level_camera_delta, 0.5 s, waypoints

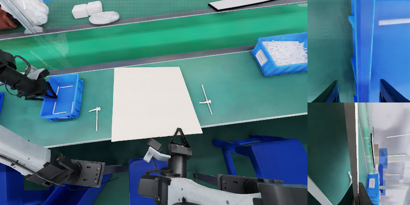R 64 480 105, 13 22 97, 14 -97 20, 3. L -488 527 277, 15 99 -1, 98 -15 12, 44. Camera 556, -4 91 42, 100 5 0

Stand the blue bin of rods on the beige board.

R501519504506498486497 L500498501501500500501
